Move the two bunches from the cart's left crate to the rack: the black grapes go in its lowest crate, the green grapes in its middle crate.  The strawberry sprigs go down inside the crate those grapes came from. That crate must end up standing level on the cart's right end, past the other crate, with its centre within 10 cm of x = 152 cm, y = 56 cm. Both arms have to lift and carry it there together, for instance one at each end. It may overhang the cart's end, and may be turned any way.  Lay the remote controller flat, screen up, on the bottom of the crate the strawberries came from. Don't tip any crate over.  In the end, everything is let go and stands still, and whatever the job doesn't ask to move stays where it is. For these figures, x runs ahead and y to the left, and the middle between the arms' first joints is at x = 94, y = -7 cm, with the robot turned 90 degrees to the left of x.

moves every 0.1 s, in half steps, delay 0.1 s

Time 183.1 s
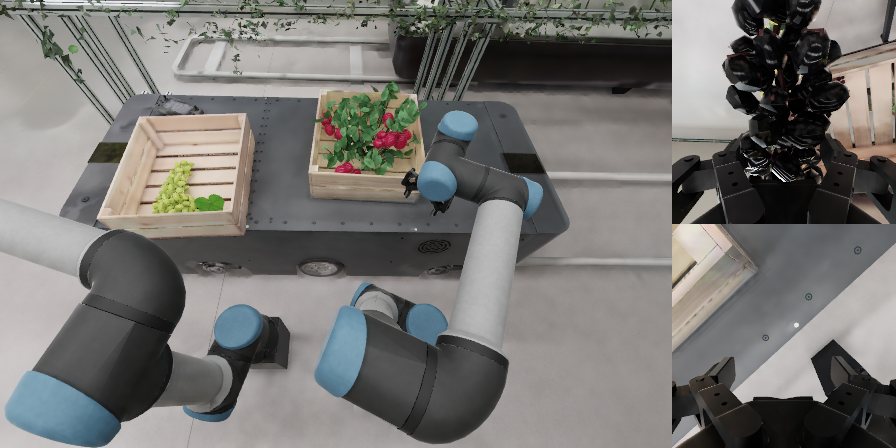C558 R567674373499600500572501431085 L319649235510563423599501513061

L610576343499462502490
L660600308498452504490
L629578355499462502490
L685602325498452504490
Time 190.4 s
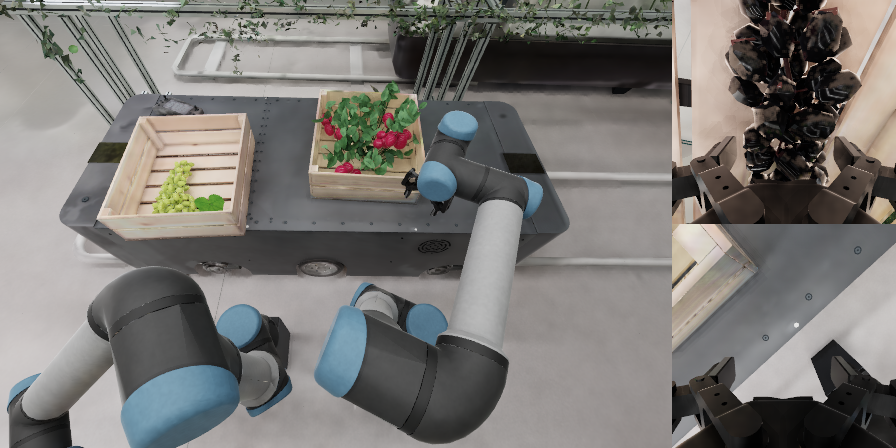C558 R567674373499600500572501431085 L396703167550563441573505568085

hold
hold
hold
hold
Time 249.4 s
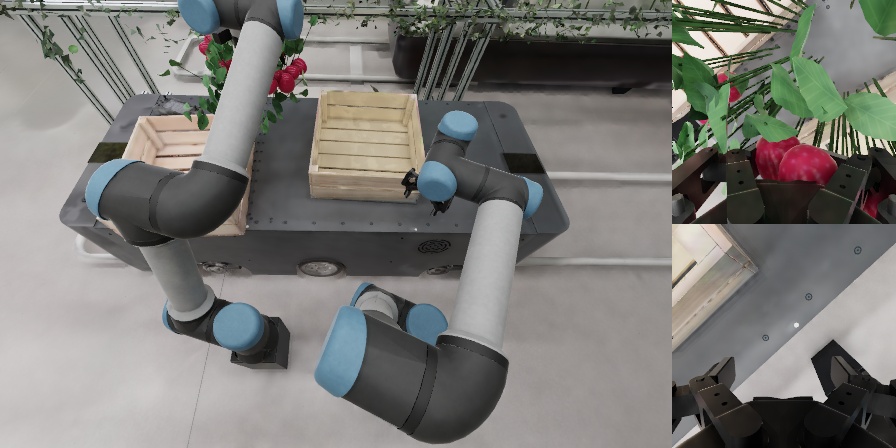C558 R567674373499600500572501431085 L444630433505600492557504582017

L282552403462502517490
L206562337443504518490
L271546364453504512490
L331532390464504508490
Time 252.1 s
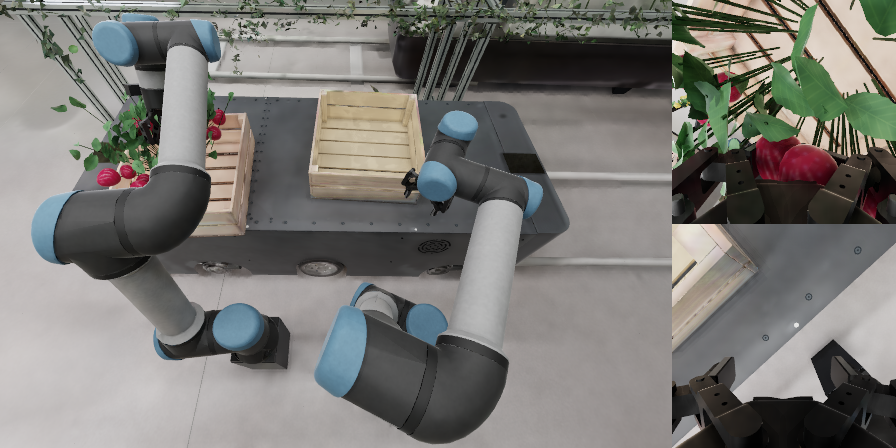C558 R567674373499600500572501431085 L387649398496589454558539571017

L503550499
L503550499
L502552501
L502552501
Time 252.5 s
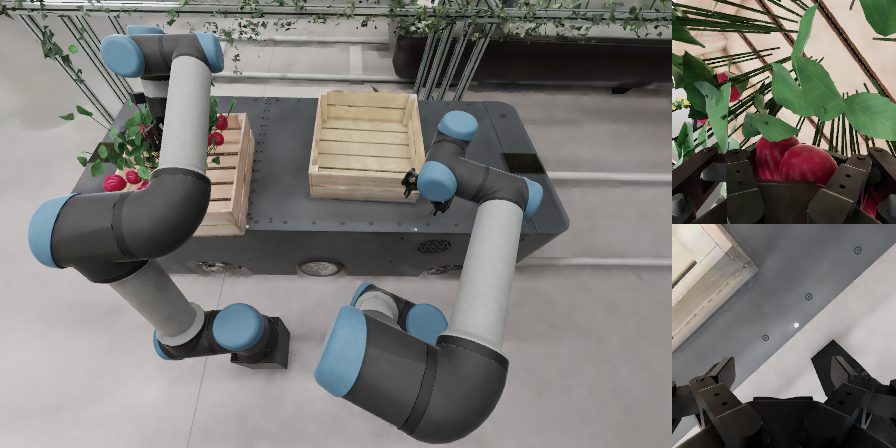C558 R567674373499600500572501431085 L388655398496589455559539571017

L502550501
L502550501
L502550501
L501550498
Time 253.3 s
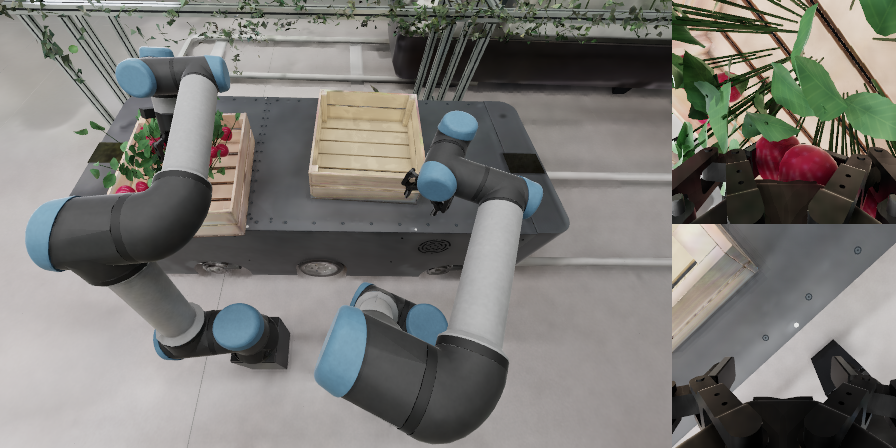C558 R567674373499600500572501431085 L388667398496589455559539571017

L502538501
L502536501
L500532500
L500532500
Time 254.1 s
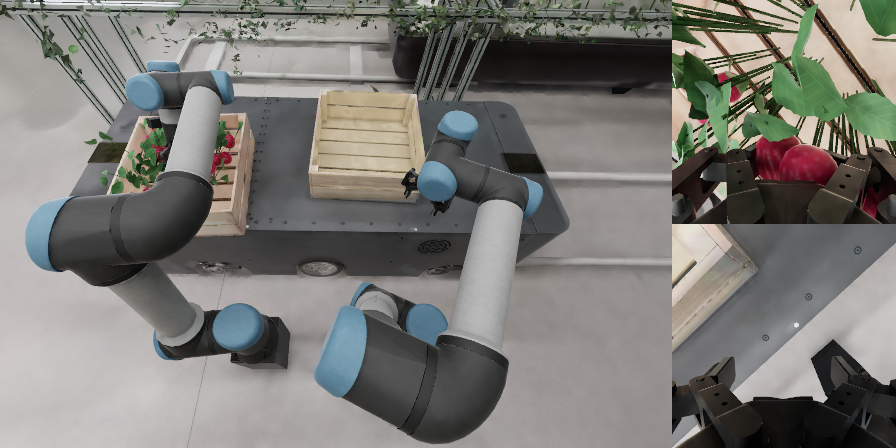C558 R567674373499600500572501431085 L388675398496589455559539571017

L502524501
L500522500
L500520500
L500518500
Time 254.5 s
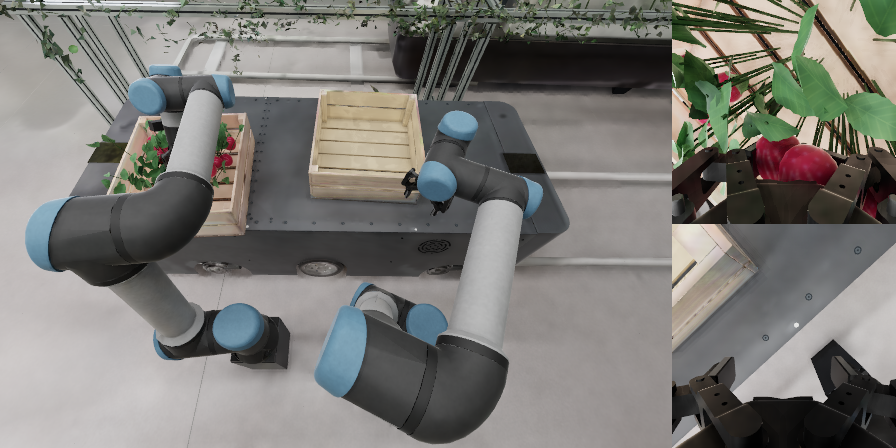C558 R567674373499600500572501431085 L388677398496589455559539571017

L502518501
L502516501
L502516501
L502514501
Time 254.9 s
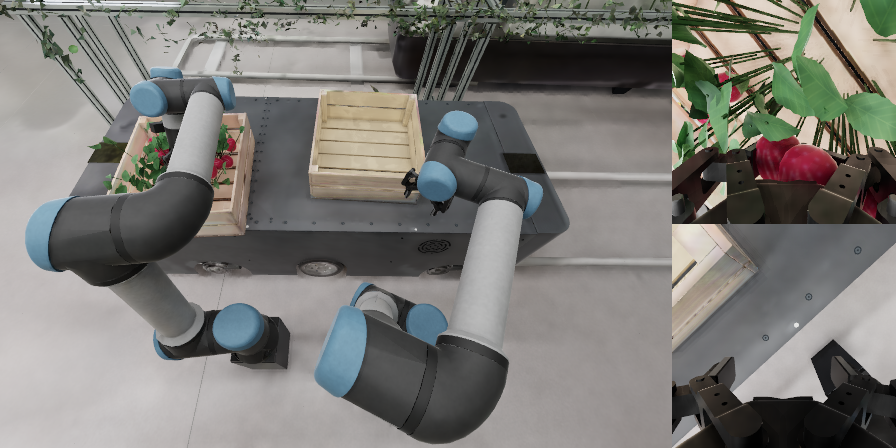C558 R567674373499600500572501431085 L388678398496589455559538571017

L502514501
L502514501
L502514501
L502514501
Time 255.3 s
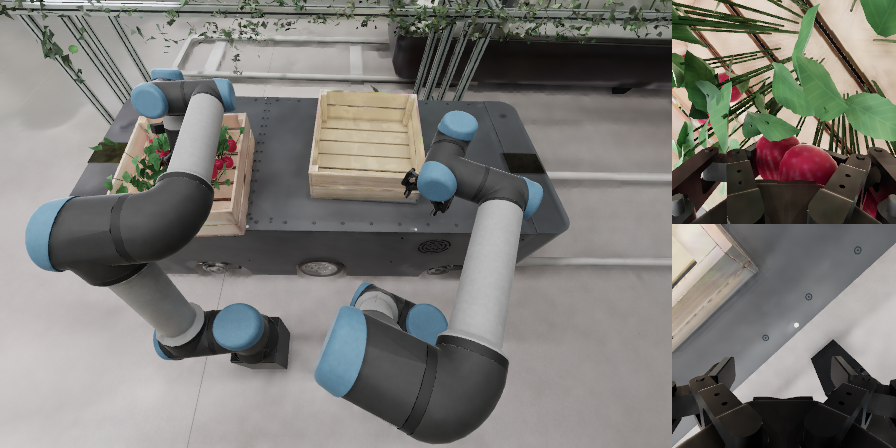C558 R567674373499600500572501431085 L388679398496589455559538571017

L502514501
L502514501
L502516501
L502516501
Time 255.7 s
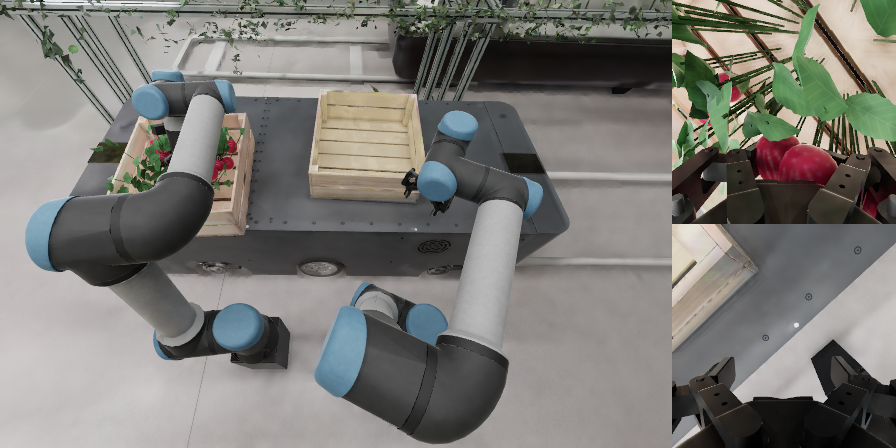C558 R567674373499600500572501431085 L388680398496589455559538571017

L502514501
L502512501
L502510501
L502508501
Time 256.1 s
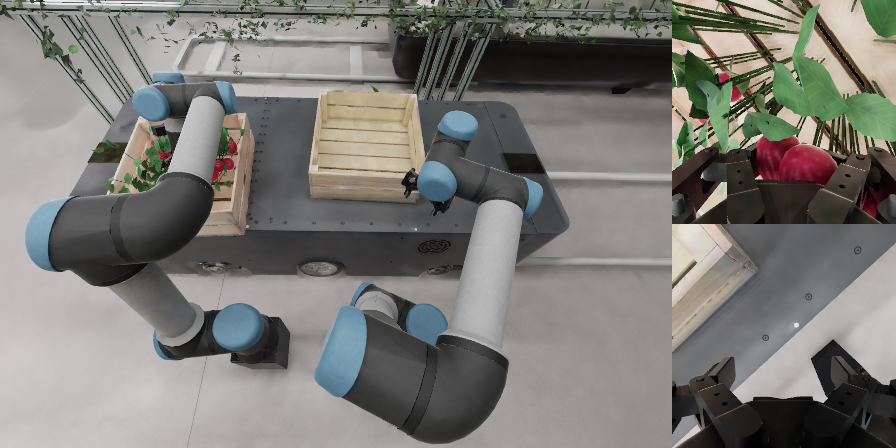C558 R567674373499600500572501431085 L388681398496589455559538571017

L501508503
L501506503
hold
hold
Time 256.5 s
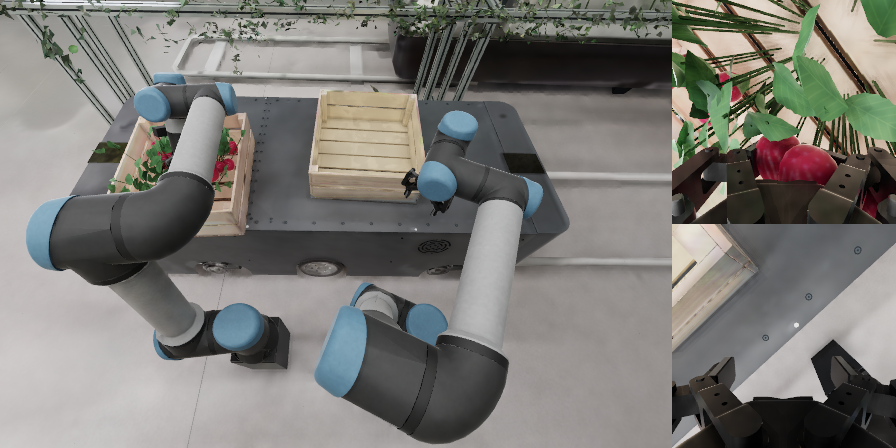C558 R567674373499600500572501431085 L388682398496589455559539571017

hold
L501498498500500500540
L501498498500498500540
L499498497500498500540
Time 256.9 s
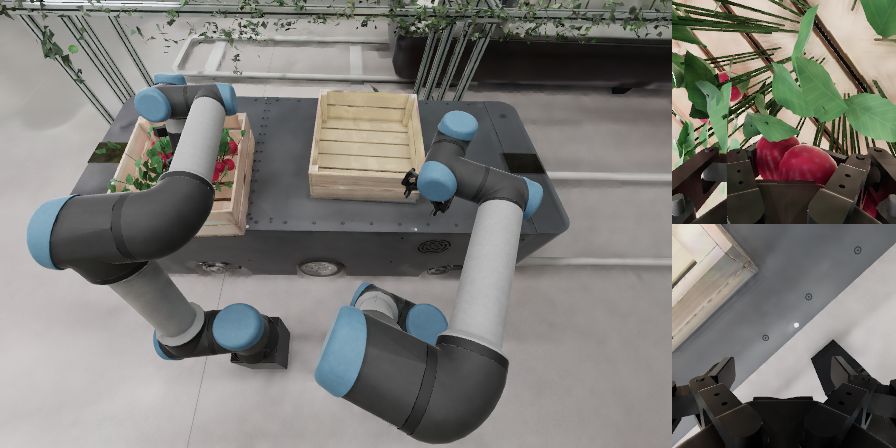C558 R567674373499600500572501431085 L388682399496589455559539571017

L499498497500500500540
L498498499500500500540
L498498499500500500540
L498498499500500500537
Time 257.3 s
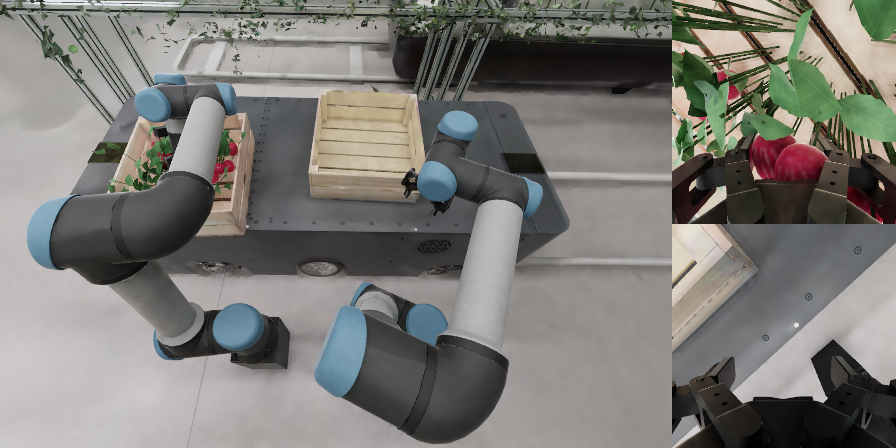C558 R567674373499600500572501431085 L388682398496589455558539571057

L498498499502500501528
L498498499502500501527
L500498500502500501518
L499500502500500500505
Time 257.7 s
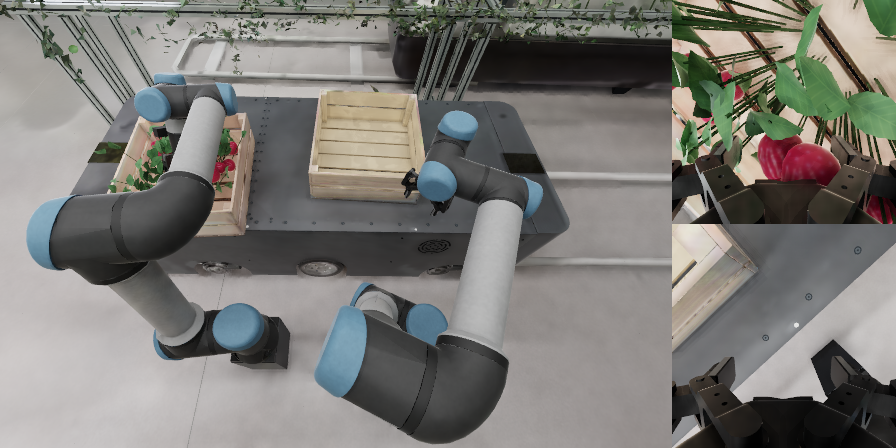C558 R567674373499600500572501431085 L388682398496589455558539571085

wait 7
L500488504
L502478510
L502468514
L502462519
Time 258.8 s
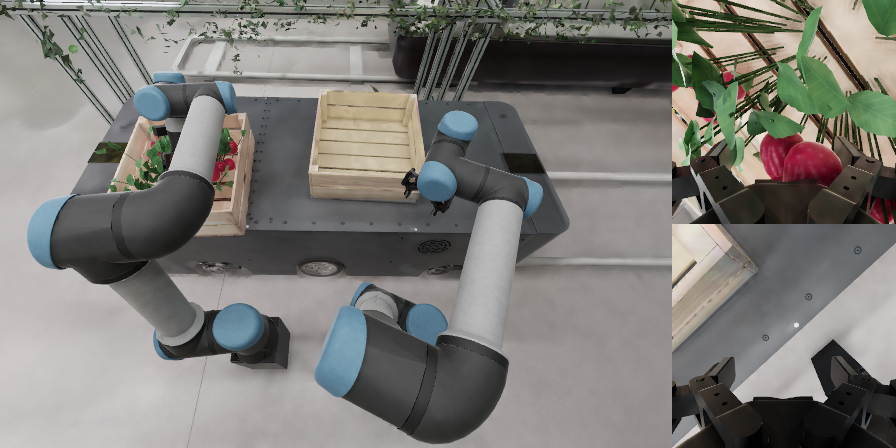C558 R567674373499600500572501431085 L388681399496589455558539571085

L503458520
L504456522
L504464518
L504464518
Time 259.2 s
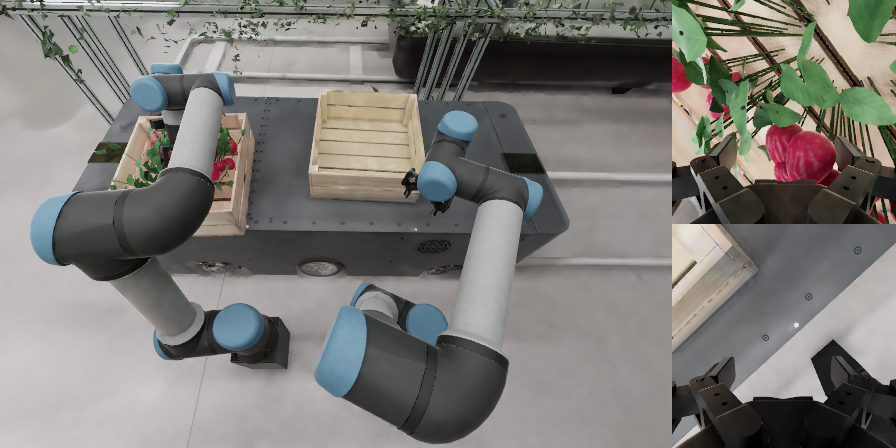C558 R567674373499600500572501431085 L388676401496589455558539571085

L504464518
L505462521
L505458521
L506456523
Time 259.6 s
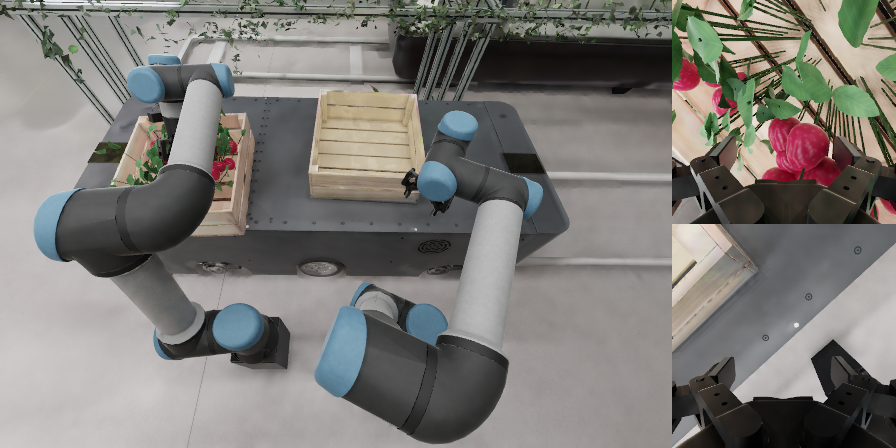C558 R567674373499600500572501431085 L388671404496589455558539571085

L506456523
L506464519
L506464519
L506464519
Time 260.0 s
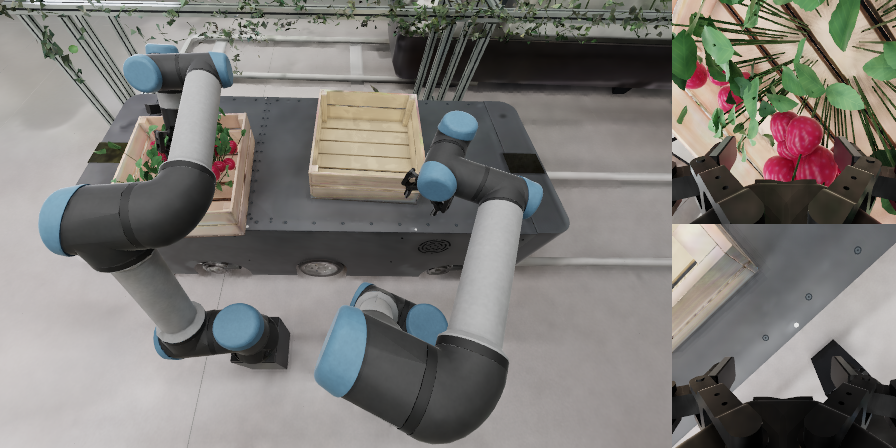C558 R567674373499600500572501431085 L388667406496589455558539571085

L505462521
L505458521
L504456522
L504456522
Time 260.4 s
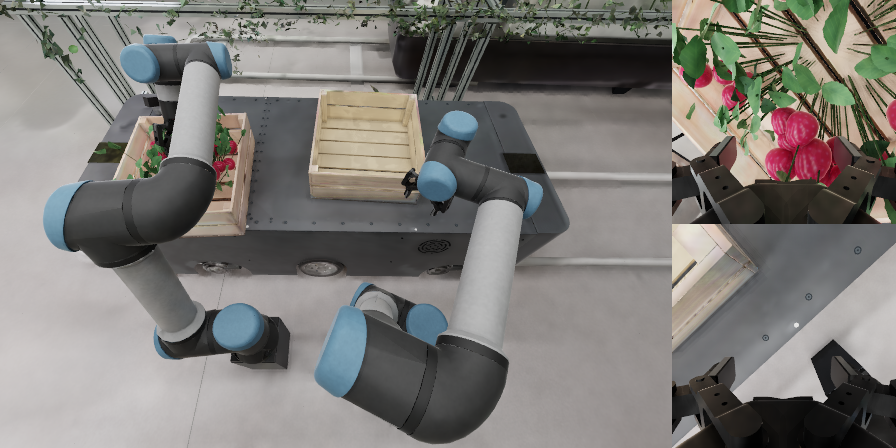C558 R567674373499600500572501431085 L388662408496589455558539571085

L504466518
L505476512
L505486507
L504492505
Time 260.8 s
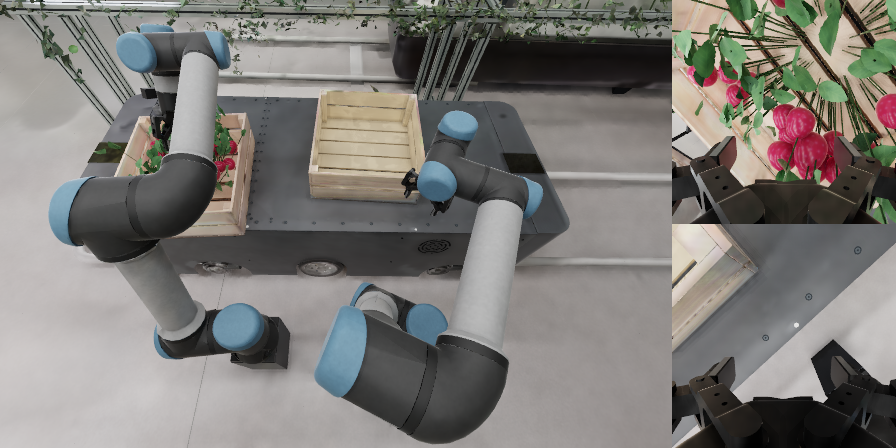C558 R567674373499600500572501431085 L388658410496589455558539571085

L504496502
L504498502
hold
hold
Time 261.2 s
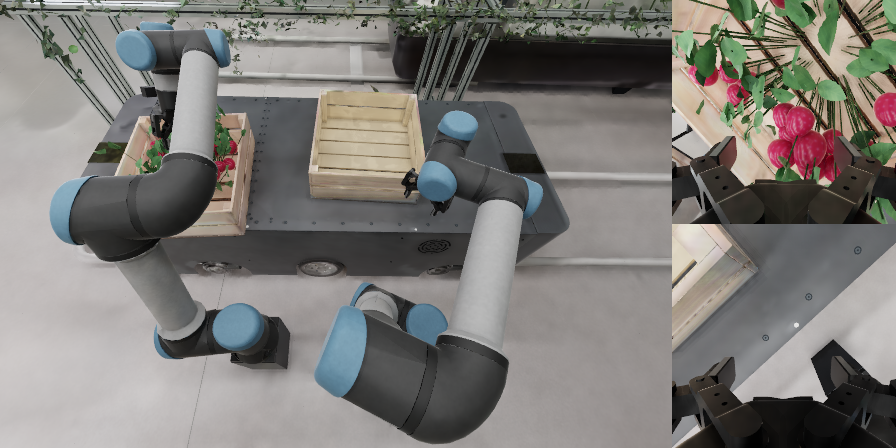C558 R567674373499600500572501431085 L389657411496589455558539571085

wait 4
L496502498503500499500
L489506499507502495500
L477510497512504490500
L462514496520508483500
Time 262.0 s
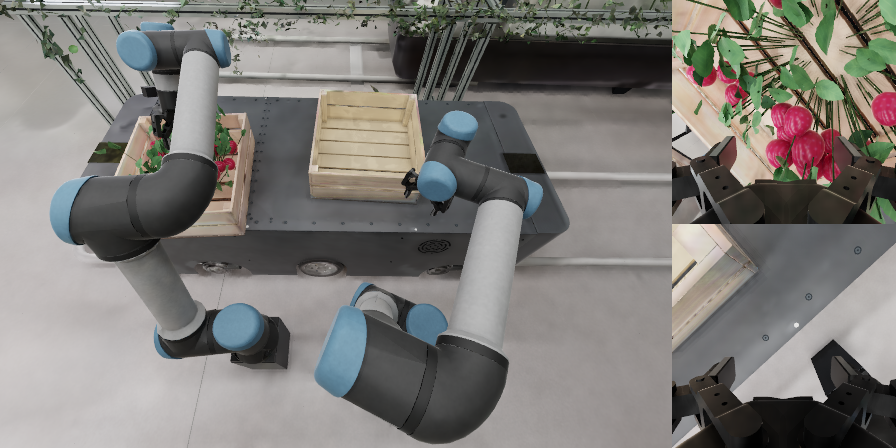C558 R567674373499600500572501431085 L388658411498590457560536572085

L443520493528514476500
L427522489537518472500
L413524486547524470500
L397522481554530469500
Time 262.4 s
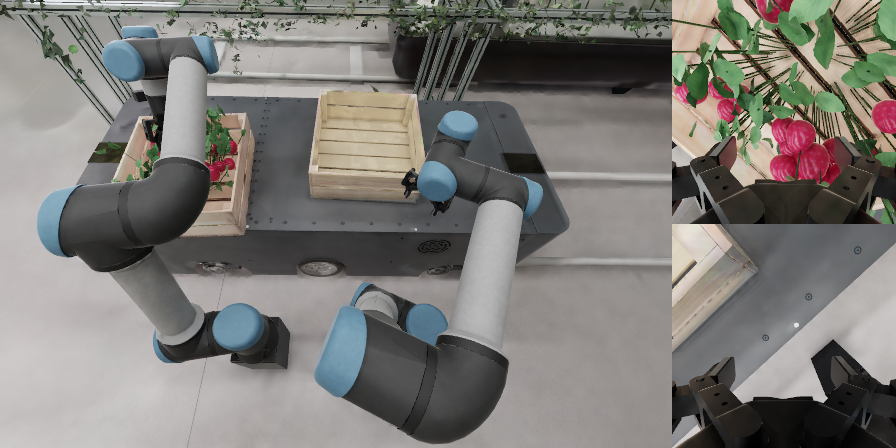C558 R567674373499600500572501431085 L382661411504594467566522571085

L387520475563536474500
L378514466569540479500
L371508458574544487500
L367500447576548497500
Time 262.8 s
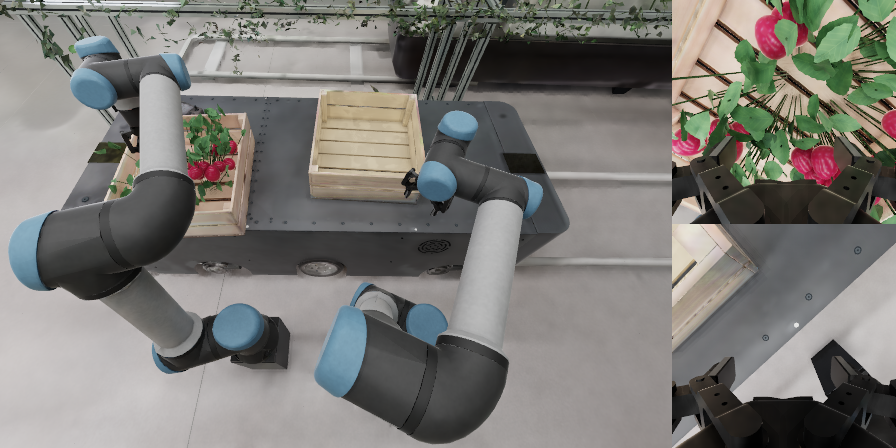C558 R567674373499600500572501431085 L368663408512599491578496563085

L368492438578550506500
L371486427578550515500
L378478419575550525500
L388474413571548532500
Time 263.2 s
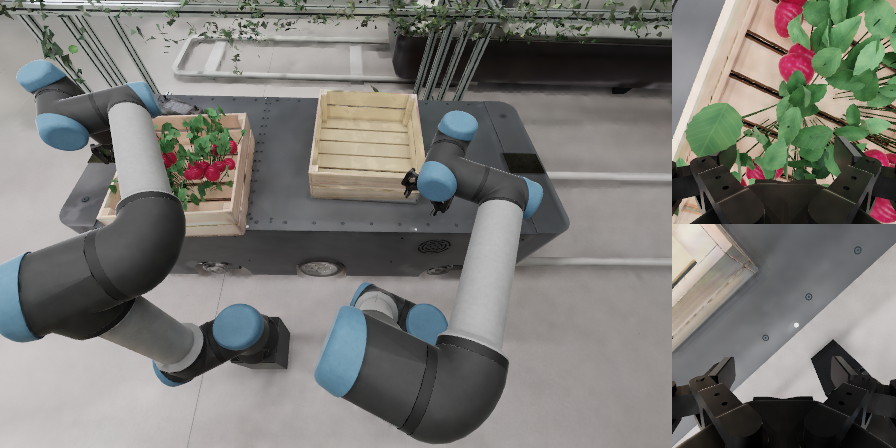C558 R567674373499600500572501431085 L353663401512597521589480542085

L398470409566546538500
L413468408558542541500
L426468412550538542500
L440470420541532539500
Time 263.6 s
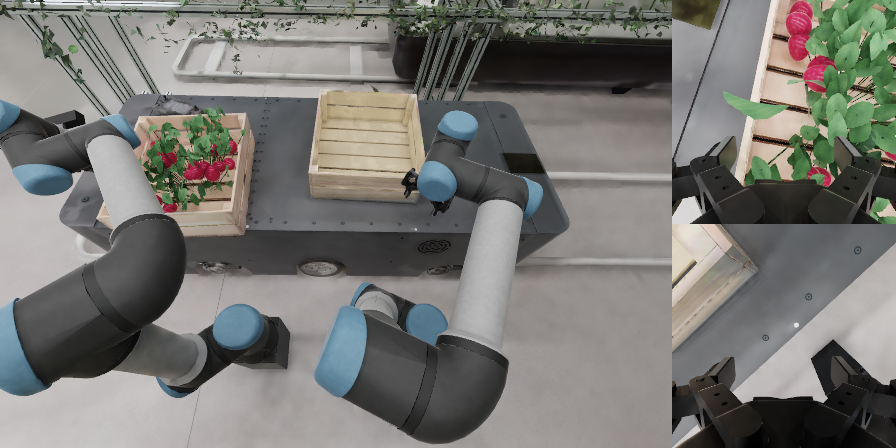C558 R567674373499600500572501431085 L341659391504589545597486519085

L454474431532524534500
L468482448522518527500
L481488463513510518500
L490492477508506511500
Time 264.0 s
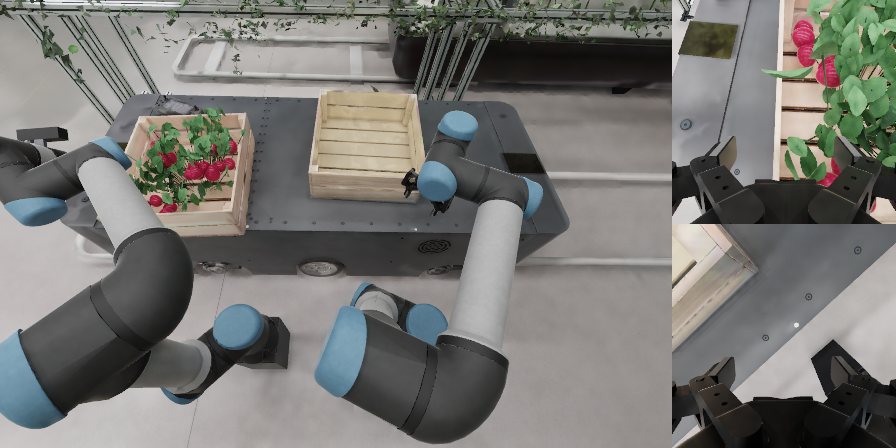C558 R567674373499600500572501431085 L335657384497583556600498508085

L496496487504502505500
L498498490
L499498493
L500498496
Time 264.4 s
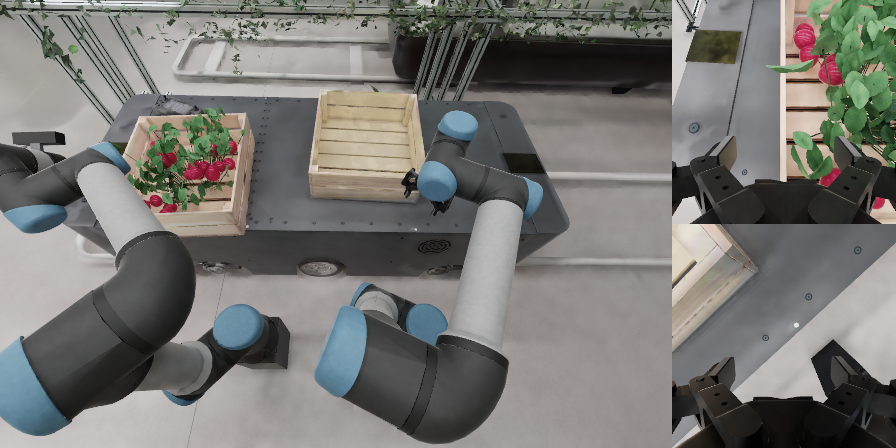C558 R567674373499600500572501431085 L335656383496582557600499507085

L500498496
hold
hold
hold
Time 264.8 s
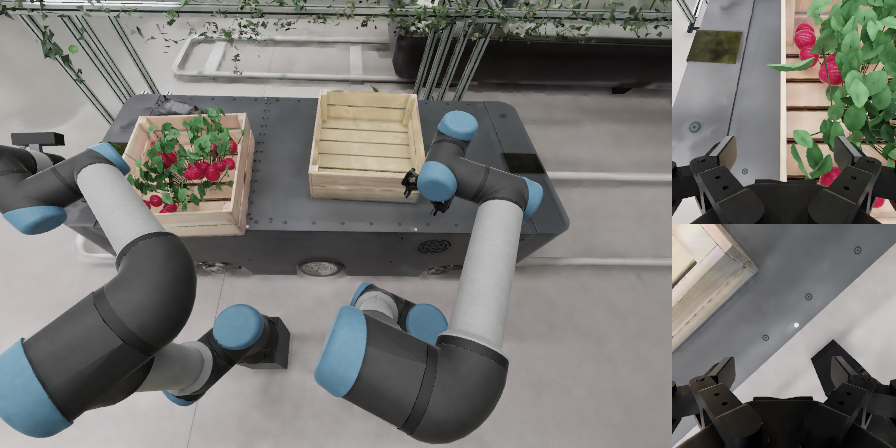C558 R567674373499600500572501431085 L335656382496582557600499507085

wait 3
R497494510501498498500
R486480536503490495500
R467460577507480490500
R438436625511468483500
R399418670517456480500
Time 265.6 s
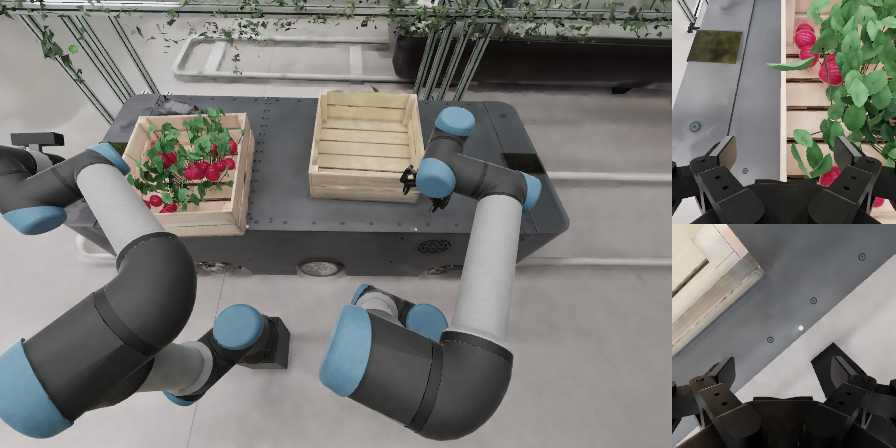C558 R565671378502600501576500435085 L335656382496582557600499508085

R349408706523446478500
R368426668518456482500
R325430678523452482500
R284434674524452483500
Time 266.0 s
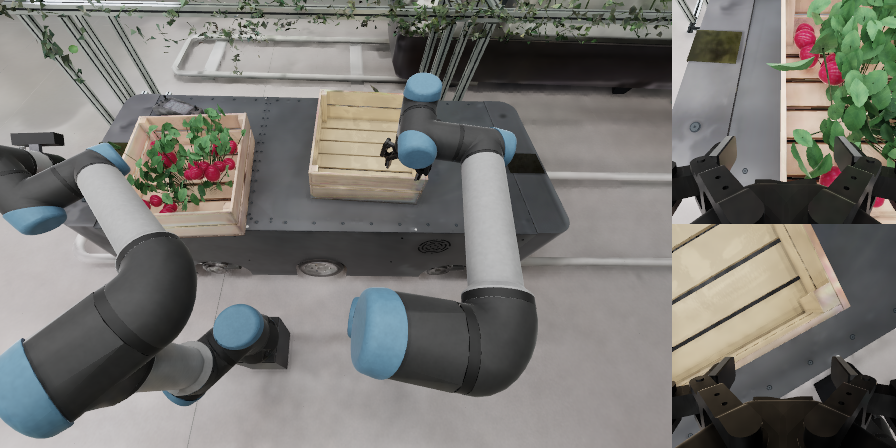C558 R550661400509599510587497451085 L335656382496582557600499508085

R319450636520462488500
R285454632523460490500
R271460616522462491500
R316472585519470494500
